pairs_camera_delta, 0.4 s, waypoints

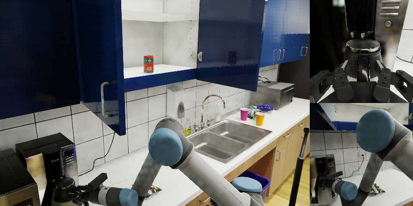R -350 395 1050, -89 6 45, 42 -25 87, 50. Camera 850, 0 -96 -27

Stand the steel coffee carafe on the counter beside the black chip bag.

position x=-4 y=+1 z=+3 rotation rx=+0.0 ry=+0.0 rz=-0.2 grip=-4
